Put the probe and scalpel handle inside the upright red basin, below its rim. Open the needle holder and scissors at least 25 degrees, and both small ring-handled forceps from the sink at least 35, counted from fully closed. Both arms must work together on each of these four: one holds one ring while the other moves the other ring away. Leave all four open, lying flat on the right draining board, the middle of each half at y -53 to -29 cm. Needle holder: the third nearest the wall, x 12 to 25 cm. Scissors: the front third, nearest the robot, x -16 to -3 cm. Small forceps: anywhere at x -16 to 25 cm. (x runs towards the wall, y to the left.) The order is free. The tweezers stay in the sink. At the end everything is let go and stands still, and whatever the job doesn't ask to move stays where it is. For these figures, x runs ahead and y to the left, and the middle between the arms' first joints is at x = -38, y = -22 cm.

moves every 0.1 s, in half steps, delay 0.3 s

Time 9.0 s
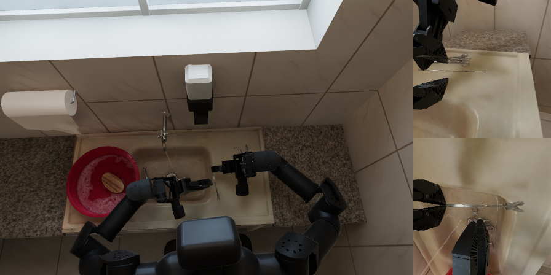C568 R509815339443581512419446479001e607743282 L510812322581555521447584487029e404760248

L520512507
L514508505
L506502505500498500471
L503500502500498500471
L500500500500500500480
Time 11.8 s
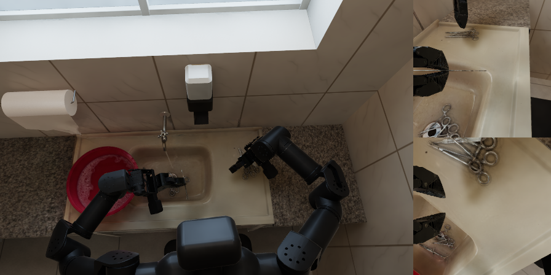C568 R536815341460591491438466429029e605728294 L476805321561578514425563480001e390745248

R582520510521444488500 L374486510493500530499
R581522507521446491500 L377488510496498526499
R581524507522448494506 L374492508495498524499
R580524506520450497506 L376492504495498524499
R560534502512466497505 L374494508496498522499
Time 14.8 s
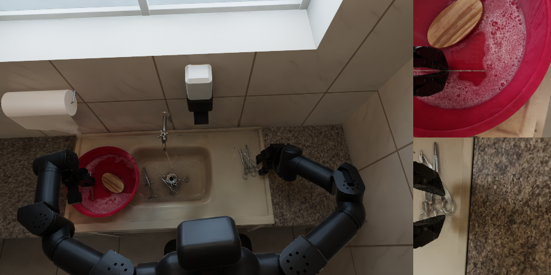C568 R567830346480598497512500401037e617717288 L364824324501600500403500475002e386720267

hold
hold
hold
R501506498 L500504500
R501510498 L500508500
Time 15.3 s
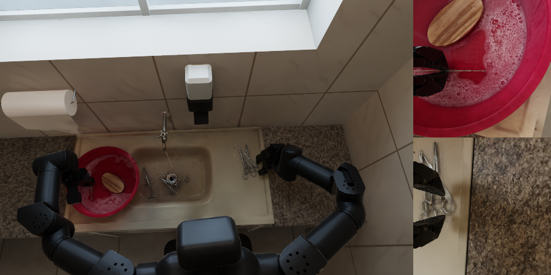C568 R567830346480598497512500401037e617717288 L363824324500600500403500475002e386720267

R501512496 L501512498
R501514496 L501514498
R501514496 L504514498
R502512497 L503512500
R501510496 L503512500
R502510497 L503514500
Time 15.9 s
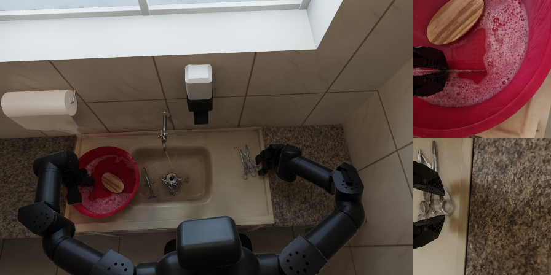C568 R567832346479598498512500401037e616718288 L363825324500600500403500475002e386721267

R501510496 L504514498
R502508497 L502512497
R502508497 L501512498
R502508497 L501514498
R502508497 L504514498
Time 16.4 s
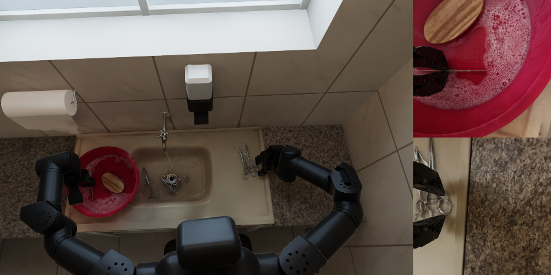C568 R567834346479598497512500401037e616718288 L363828324500600500403500475002e387722268

R501504498e496492505 L504512498
R501506498e496492505 L503512500e503494507
R500500500 L500500500
L500500500500500500499
L503502502
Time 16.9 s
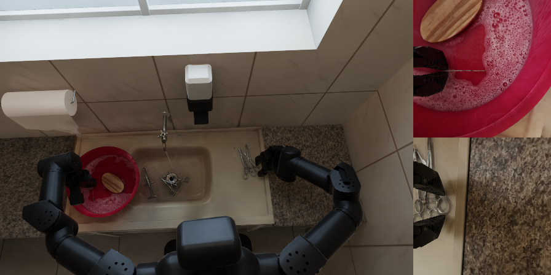C568 R567835346479598497512500401037e615718289 L363831324501600500403501474002e388723268

L503504500
hold
hold
L501502498500500500514
L501502498500500500514
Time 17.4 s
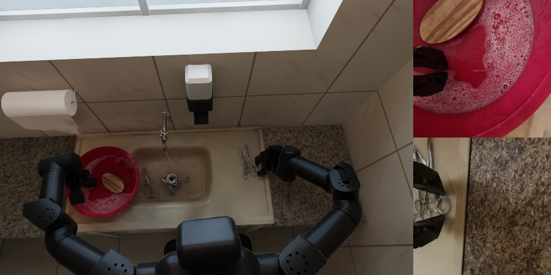C568 R567835346479598497512500401037e615718289 L363831324501600501403501474002e388722269

R500500500500500500463 L501500498500500500512
R500500500500500500463 L500500500500500500505
R500502497500500500471 L500486500
R500502497500500500471 L500472500
R501494498500500500471 L500434503
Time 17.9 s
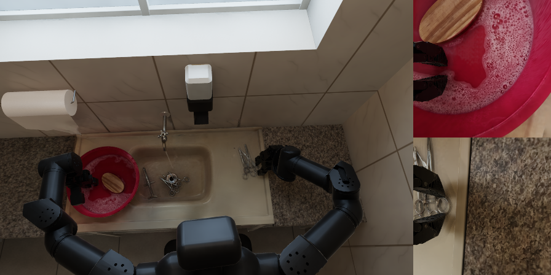C568 R567835346479598498512500401030e615718289 L363831324501600501403501474013e388721268

R501488498 L500404503
R498474499 L510392507503504500500
R494460501 L523396506504510501500
R470460483502504501490 L554420504504522501505
R447468467502506501490 L574442499504530501505
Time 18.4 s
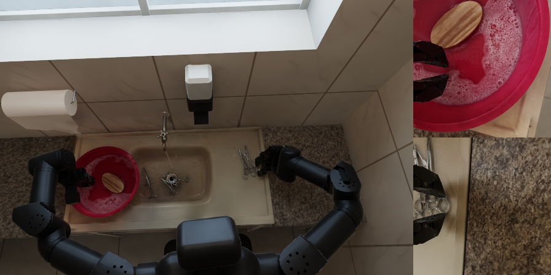C568 R567834345480598497512499401030e616717289 L364818323501600499403501474014e384717265

R421476448503506502490 L601472494506538499509
R413482440503506502490 L613486490507544500507
R407484431500506503490 L622496484504548501510e491490481
R405486429500506503490 L627496485504548501508e496492495
R407486433502504504490 L623496487506548499510
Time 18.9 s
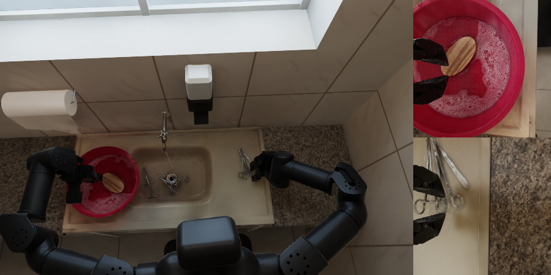C568 R556828336480598498506499400030e617715288 L381803323501600503400501498021e380711257

R411488436500504503490 L623496487506546499507
R425490446502504501490 L627500488506544499507
R436492459 L630504487504544498505
R457494474500502503490 L628508486502542497505
R471494486 L627508488502540497500
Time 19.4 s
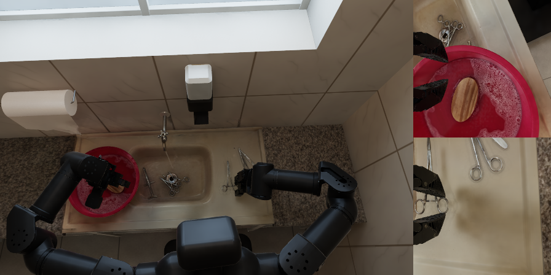C568 R536825318480598500499499400030e611720292 L412802320503600508407500537033e380711257

R484496498 L627510488502540497500
R490496503 L627512488502538497500
R496496505 L626516490502536497500
R497496508 L624518488502534497500
R497496508 L626518490502534497500e564510568
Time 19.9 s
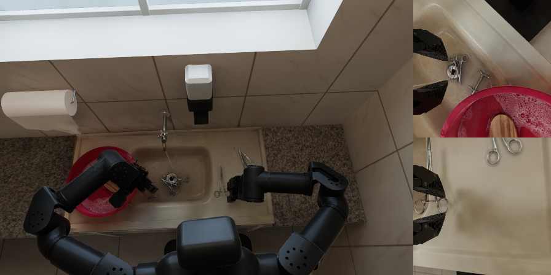C568 R529825312479598499498499400030e607725294 L443803318508599509426500567038e387715269

R497496508 L627518488502536497500e571506569
R498496506 L622516492502536497500
R499498504 L622516492502534497500
L622518492502532497500
Re498488506 L624518488500534497500e597498553
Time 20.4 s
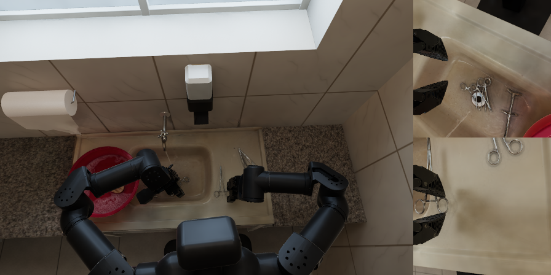C568 R529825312479598500498499400030e607725294 L475807316514599508450500586038e403719286

Re498488506 L621518489500534497500e601488548
L617516495502532497500
L581528494501522498500
L548538495500514500500
L517536497e524502505
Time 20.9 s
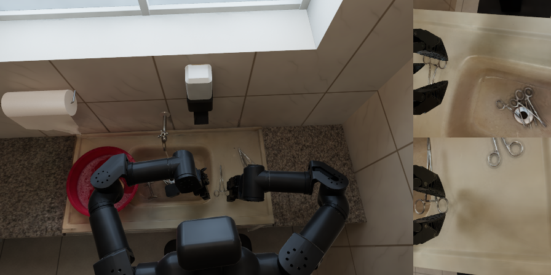C568 R528824313479598500498500400030e607724294 L503811315519598505474500597038e424720298

L506528495e510498503
L497514500
L497504500
hold
hold
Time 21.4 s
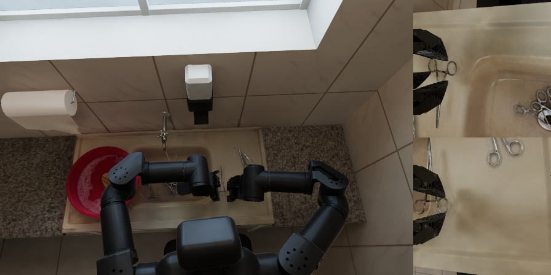C568 R529825313479598500498500400030e607724294 L515819314521598503485500599038e435721301

hold
L501504498
L502508497
L505514494
L505520489
L503524490
L503526492
L501522496
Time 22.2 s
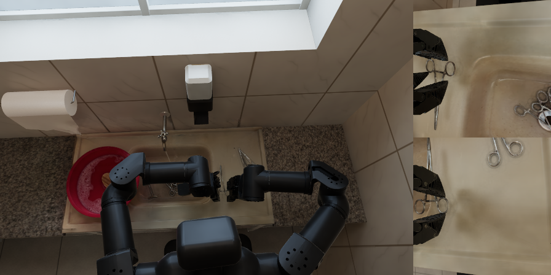C568 R528825313479598500498500400030e607724294 L516820313520598503485500599038e436722301

L501516496
L500508497500500500461
L501504496500500500461
L500502497500500500470
L500502497500500500470
